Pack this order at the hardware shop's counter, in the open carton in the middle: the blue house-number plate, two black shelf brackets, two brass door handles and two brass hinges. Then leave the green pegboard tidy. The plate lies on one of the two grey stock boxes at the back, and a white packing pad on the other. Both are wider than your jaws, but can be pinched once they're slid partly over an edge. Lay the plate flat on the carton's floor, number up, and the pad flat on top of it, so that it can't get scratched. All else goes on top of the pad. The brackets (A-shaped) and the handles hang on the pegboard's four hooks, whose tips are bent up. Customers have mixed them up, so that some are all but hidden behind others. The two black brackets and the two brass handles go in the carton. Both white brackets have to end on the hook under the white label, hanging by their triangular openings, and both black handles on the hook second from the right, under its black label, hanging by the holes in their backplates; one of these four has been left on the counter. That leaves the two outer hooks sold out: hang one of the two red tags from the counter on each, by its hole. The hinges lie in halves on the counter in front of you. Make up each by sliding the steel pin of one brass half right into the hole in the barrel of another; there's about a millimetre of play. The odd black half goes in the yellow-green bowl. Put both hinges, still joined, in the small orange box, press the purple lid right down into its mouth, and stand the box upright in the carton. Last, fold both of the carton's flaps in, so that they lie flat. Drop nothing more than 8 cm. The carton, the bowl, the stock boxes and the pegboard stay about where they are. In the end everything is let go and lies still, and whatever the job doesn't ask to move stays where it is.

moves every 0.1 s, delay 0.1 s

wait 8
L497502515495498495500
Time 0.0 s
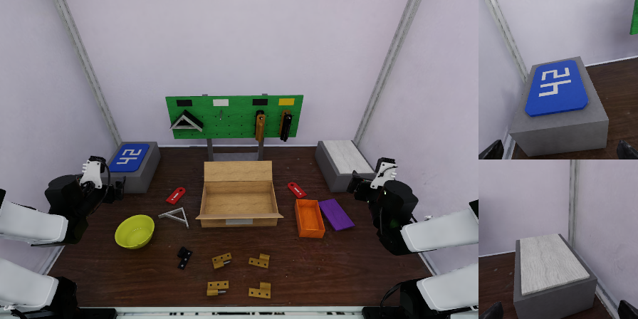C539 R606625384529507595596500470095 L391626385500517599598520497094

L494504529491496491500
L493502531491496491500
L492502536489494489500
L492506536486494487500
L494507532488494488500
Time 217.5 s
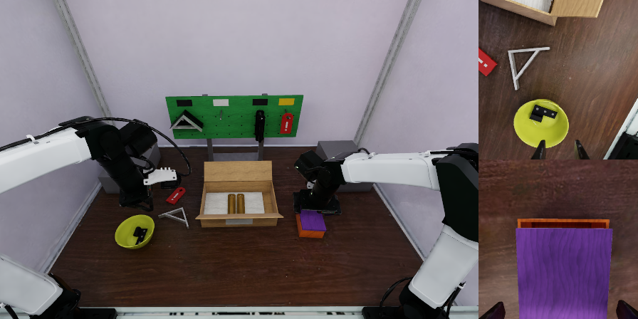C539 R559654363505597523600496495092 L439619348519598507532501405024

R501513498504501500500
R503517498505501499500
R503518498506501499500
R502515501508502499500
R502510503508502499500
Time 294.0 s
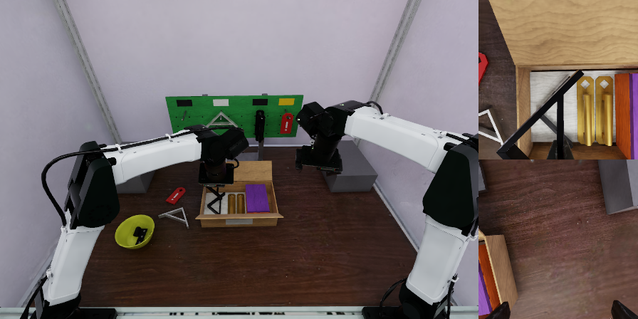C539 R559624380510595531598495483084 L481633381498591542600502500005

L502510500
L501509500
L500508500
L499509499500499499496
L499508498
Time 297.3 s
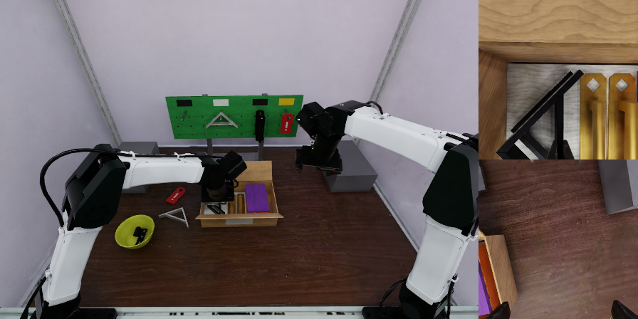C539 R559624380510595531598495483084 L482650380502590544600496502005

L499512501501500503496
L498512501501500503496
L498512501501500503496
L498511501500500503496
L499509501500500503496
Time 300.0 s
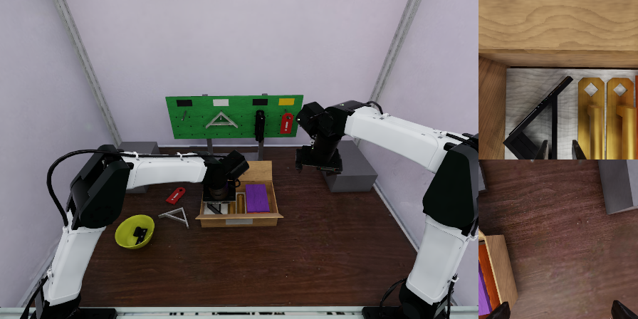C539 R559624380510595531598495483084 L483648381501589546600498502020

L476453488494488498500
L468475483491482497500
L462496481488477496500
L461508483486474495500
L462513482486474494500
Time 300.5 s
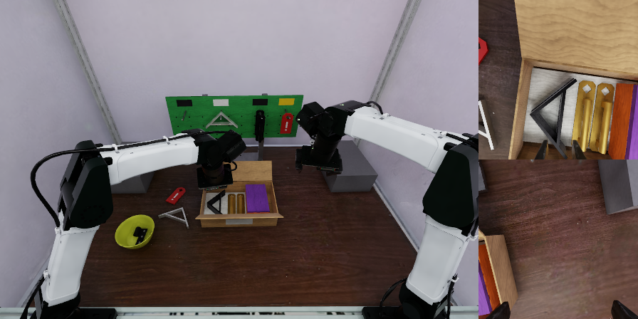C539 R559624380510595531598495483084 L478634380498590543598494518020

L464511482487473493500
L466507481488473492505
L469504483489473491505
L469505483488473490500
L469507482488473491500
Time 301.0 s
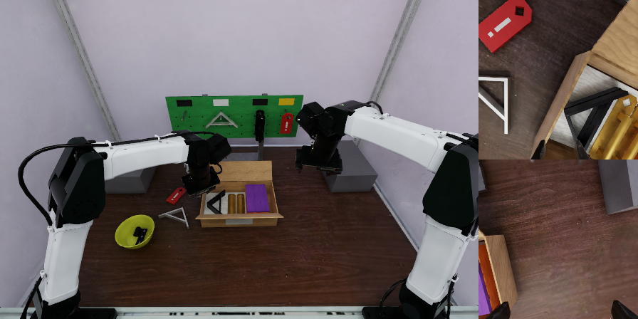C539 R559624380510595531598495483084 L466640377492595530587492548024

L469508481487473491500
L470508481488473491500
L471508480488474491500
L471507481488473491500
L473507482489473490500
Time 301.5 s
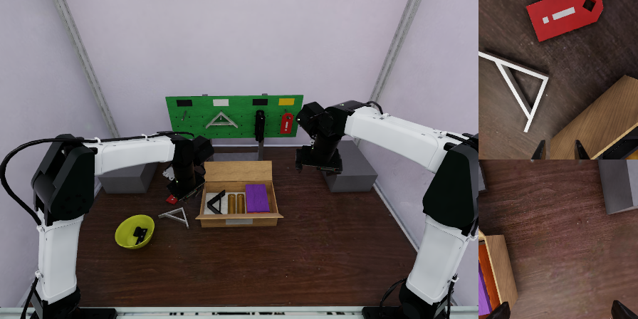C539 R559624380510595531598495483084 L455645373493598516567493574024

L476506484490475490500
L483504486492481492500
L491505489494486493505
L496507490495490494505
L496509489495491494500
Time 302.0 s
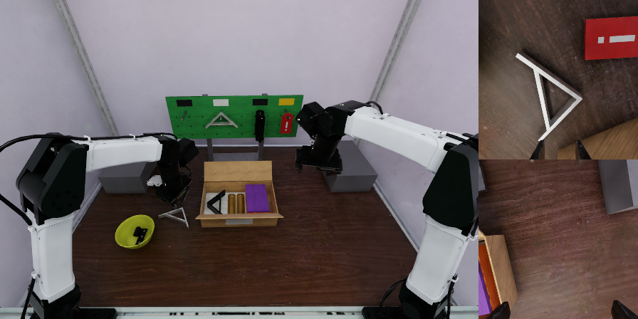C539 R559624380510595531598495483084 L446649371496600506547496588027

L494508491496492495500
L494507492496493495500
L495506492497494496500
L496506492497494496500
L496506492497495496500
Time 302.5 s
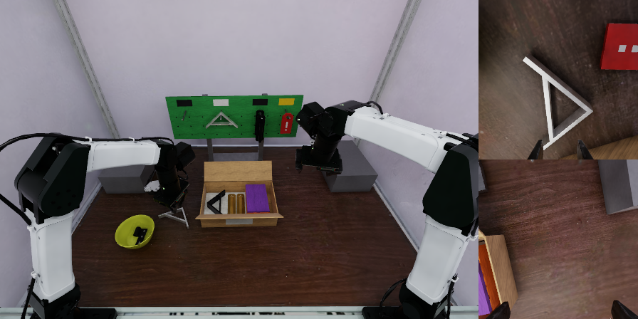C539 R559624380510595531598495483084 L445652370498600504540498591028

L497503492497496496500
L497501493497497496500
L498499492497497497500
L498499492497498497500
L498499491497498498500
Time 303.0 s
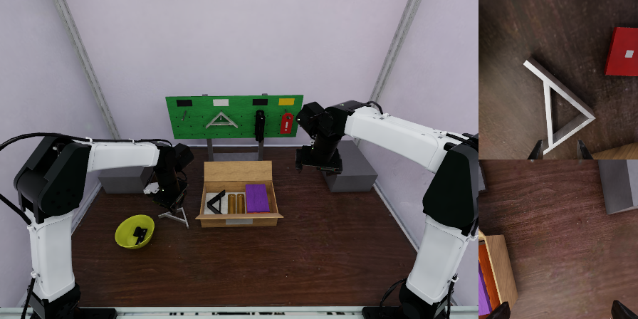C539 R559624380510595531598495483084 L444654370499600503538497592028

L498499491497498498500
L498498492498498498500
L499497495
L500497498
hold
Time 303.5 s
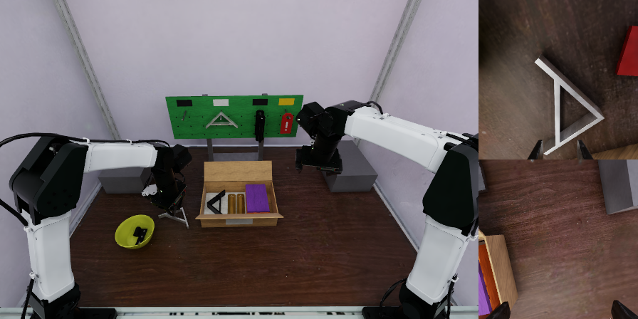C539 R559624380510595531598495483084 L444654368501600501536498593028

hold
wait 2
L497508500
L496514500499501501500
L494518500
L496517502
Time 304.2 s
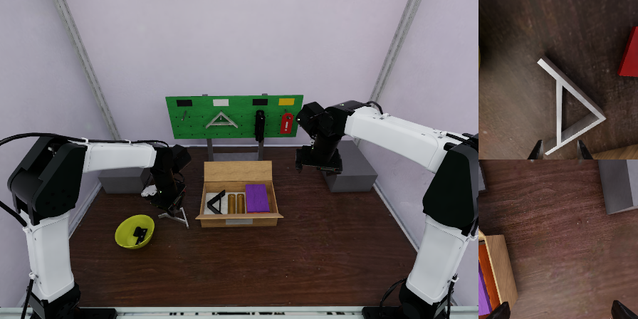C539 R559624380510595531598495483084 L443654368501600501536499593028

L498517502
L500518502
L499520501
L499521501
L500521501
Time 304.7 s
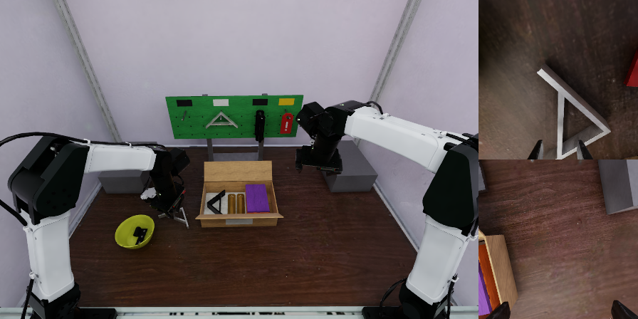C539 R559624380510595531598495483084 L442657368502600502535498594028

L500519501
L500516501
L499513501
L499512501
L499511500499503501500
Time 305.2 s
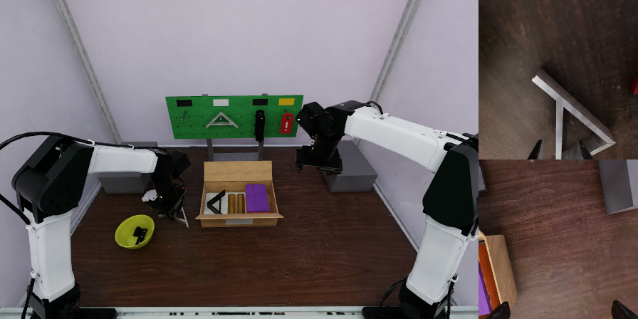C539 R559624380510595531598495483084 L443660368502600502535498594028

L499511499499503501500
L499511499499503501500
L498510499
L499506500
L500502501
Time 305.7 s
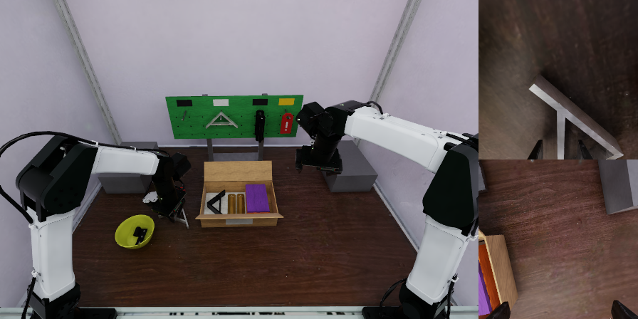C539 R559624380510595531598495483084 L442662368501600501537499593028

hold
hold
hold
hold
L500499500499499500471
L500499500499499500471
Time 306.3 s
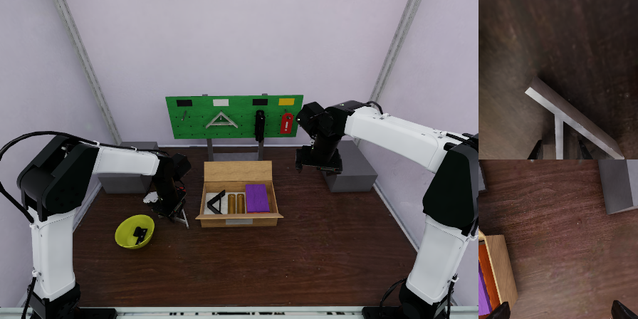C539 R559624380510595531598495483084 L442663368501600501537498593022

L500499500500499500485
hold
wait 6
L500475500
L500451500
L500429500
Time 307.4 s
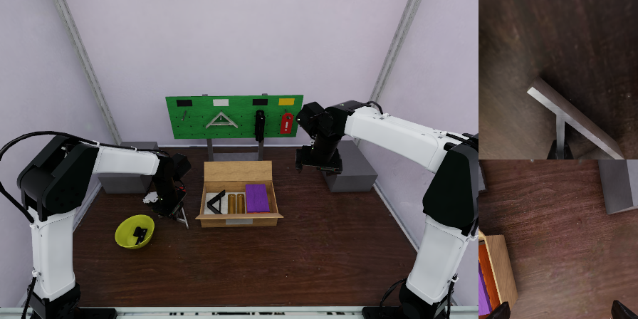C539 R559624380510595531598495483084 L442662368501600500537500593005

L500414500
L503427502508499498496
L506447504513497498496
L509466507518496498496
L513472515523495498496
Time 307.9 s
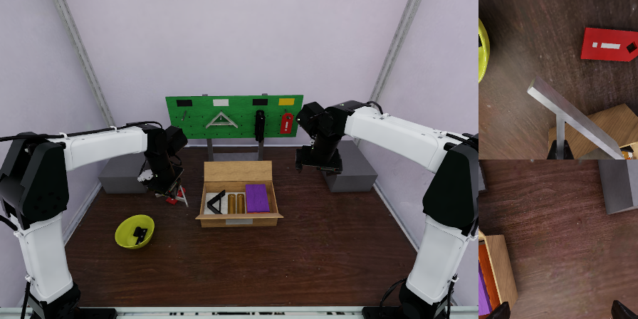C539 R559624380510595531598495483084 L444638372504600509534490593005

L518473521527495497496
L520470528531495496496
L521467532533494495496
L521465534534494495496
L522464535534493494496
